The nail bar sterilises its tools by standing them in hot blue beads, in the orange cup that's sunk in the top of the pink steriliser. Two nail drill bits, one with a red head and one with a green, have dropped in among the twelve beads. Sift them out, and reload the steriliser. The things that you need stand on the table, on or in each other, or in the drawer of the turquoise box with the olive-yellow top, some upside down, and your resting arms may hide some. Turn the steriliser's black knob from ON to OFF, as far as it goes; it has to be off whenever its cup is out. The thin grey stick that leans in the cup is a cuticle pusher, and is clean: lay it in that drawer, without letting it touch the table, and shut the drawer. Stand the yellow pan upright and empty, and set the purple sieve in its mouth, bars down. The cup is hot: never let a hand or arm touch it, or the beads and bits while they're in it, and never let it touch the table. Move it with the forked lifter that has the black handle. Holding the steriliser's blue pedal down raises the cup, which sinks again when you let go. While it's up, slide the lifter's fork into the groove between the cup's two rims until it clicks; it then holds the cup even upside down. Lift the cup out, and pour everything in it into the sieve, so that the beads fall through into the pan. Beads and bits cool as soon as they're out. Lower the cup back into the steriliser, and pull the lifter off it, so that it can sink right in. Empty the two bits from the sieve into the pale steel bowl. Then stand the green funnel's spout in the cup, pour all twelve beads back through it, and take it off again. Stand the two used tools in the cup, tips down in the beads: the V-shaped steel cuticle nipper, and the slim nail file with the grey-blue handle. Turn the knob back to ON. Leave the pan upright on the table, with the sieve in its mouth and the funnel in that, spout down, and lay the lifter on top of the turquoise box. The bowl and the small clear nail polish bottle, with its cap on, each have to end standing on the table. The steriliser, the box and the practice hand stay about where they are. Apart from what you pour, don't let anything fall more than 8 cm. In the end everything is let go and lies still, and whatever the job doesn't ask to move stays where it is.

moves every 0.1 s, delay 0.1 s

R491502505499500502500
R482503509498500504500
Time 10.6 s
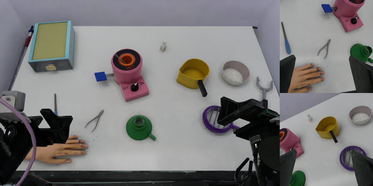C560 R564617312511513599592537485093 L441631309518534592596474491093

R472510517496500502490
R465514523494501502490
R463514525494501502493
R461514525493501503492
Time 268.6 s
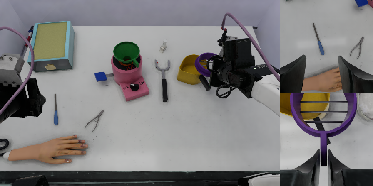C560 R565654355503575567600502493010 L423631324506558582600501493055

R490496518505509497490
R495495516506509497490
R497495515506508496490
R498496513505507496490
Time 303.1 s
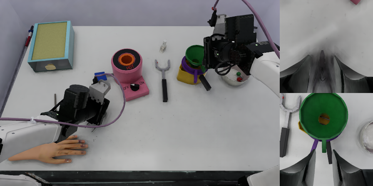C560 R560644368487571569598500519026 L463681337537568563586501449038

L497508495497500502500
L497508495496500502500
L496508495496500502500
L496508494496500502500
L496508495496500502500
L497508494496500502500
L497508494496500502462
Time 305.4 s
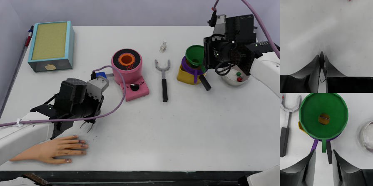C560 R560644368487571569598500519026 L462672333535573558586500449007

L503477507504500499493
L504478509506500498493
L505476513508500497493
L506475515509500496493
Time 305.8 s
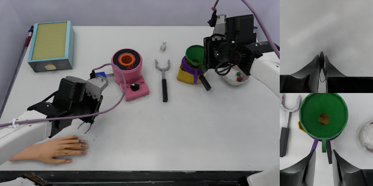C560 R560644368487571569598500519026 L461672332533576556586500449007

L506474516509501496493
L506476514508501496493
L505482511507501497493
L504491505504501498493
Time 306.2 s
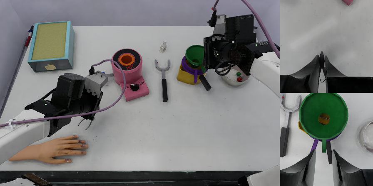C560 R560644368487571569598500519026 L462667334535573560586501449007

L502498502
L502501501
hold
hold
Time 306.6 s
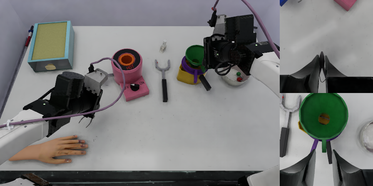C560 R560644368487571569598500519026 L463665335535571561586501449007

L501502499
L500503498
L500503498
L499503498
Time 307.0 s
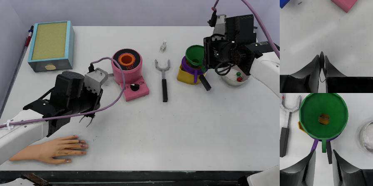C560 R560644368487571569598500519026 L463665336536570562586501449007

L499503498
L499503499
L499503498
L499503499
L499503499
L499503499
L499503499
L499503499
R497496500503499497500 L502505496495498498493
R494493501507497495500 L504506493491495496493
R485491491511493493500 L509506492486492493493
R475486480515490491500 L513503492482490490493
R479480483514492493500 L512498496486491491493
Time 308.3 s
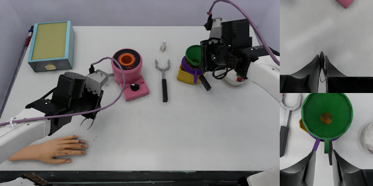C560 R557647366486571569597496523026 L464668334536574557587495451008

R478472484517491493506 L514494498486490490493
R479473485519491493506 L516494496485490490493
R483482483515493493505 L515495497485491491493
R476482478516490493500 L516495496484490490493
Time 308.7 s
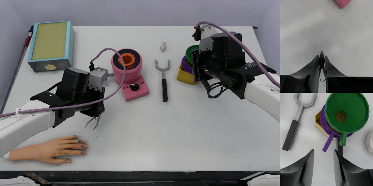C560 R549645359481563575593487534031 L467668334537578550590483460008

R475478481518490494500 L516496494482489489493
R480481483516492495500 L515495495484490490493
R477479481517491496506 L516495495483489490493
R476476481519491496506 L517495494483489489493
